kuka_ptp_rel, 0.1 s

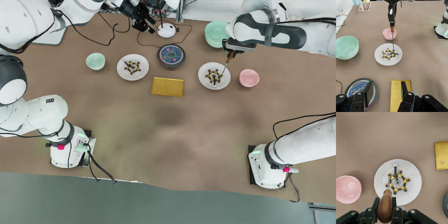R joints 27 -5 1 -127 0 122 -145, 450 -280 279, 0 -1 -100, 9 100 -1, 24. L joints 28 -17 -54 -122 -63 119 91, 447 113 421, 2 -71 -71, -100 -2 0, 49. Camera -230 -12 1044, 40 3 -92, 9 -100 1

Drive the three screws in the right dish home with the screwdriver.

R: PTP_REL {A1 0.02, A2 -0.04, A3 0.02, A4 -0.03, A5 0.00, A6 -0.01, A7 0.13}
R: GRIP(0.1)
L: GRIP(48.1)
